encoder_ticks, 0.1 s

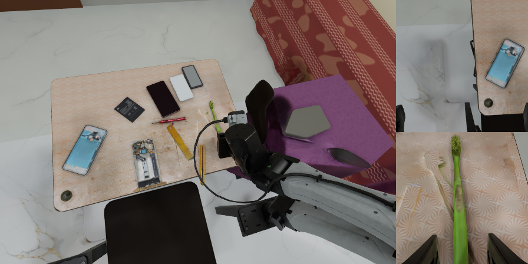R joints 29 66 17 0 22 23, 268 -233 50, 72 -3 -70, -4 -100 0, 40. L joints 12 76 97 -85 6 11, 268 348 312, 46 -2 -89, -2 -100 1, 98. Camera 91 -22 614, 33 -21 -92, -25 -96 12
2381,2797,2247,2044,2297,2308,40,2182,2912,3157,1082,2119,2177,98

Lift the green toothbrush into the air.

2385,2818,2241,2076,2300,2311,39,2182,2912,3157,1082,2119,2177,98
